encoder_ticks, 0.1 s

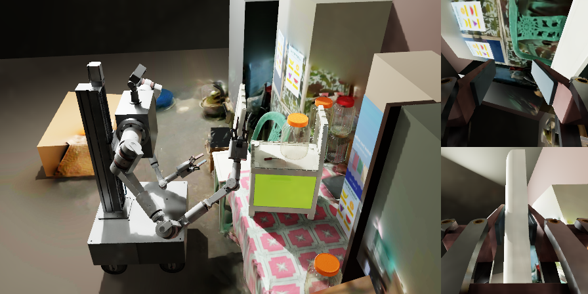R joints 149 -46 -120 -85 0 -49 109, 594 -254 529, 12 74 66, 99 -4 -14, 24. L joints -67 -92 143 -68 127 100 -35, 398 248 -52, 84 45 29, 29 9 -95, 50. Torso joints 347. Base. Head -7 35. Camera 446 -1847 1467, 3 83 -56, 100 -3 0
3738,1529,678,1083,2049,1493,3292,24,1285,998,3672,1275,3493,3187,1655,50,347,0,0,2048,1963,2449

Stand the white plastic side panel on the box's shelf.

3754,1516,690,1173,2013,1413,3290,0,1273,947,3645,1325,3449,3178,1647,43,346,0,0,2048,1963,2449
